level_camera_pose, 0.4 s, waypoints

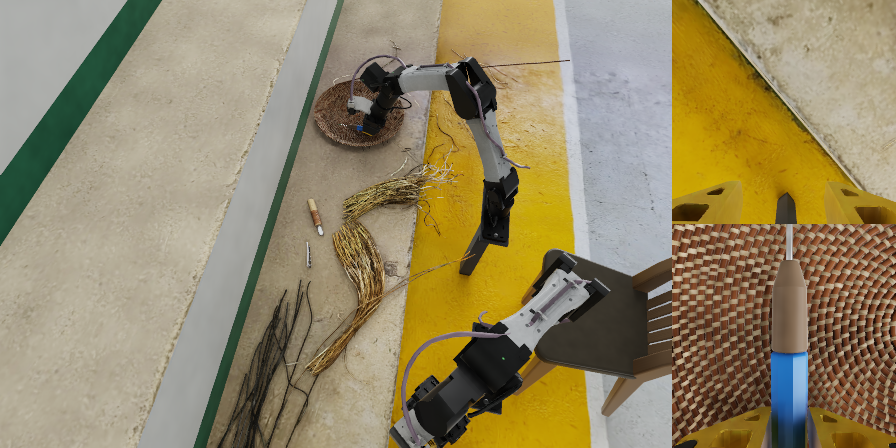R 104 1124 1065, -33 94 9, 23 -2 97, 14. L 154 910 126, -32 91 -25, -63 0 78, 35. Camera 1153, 0 85 53, 100 0 0
R526781516467594509523498597014 L538728282468591475437500578035

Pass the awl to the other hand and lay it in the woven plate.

R527783515468595507523500597000 L538728282468591475437500578036
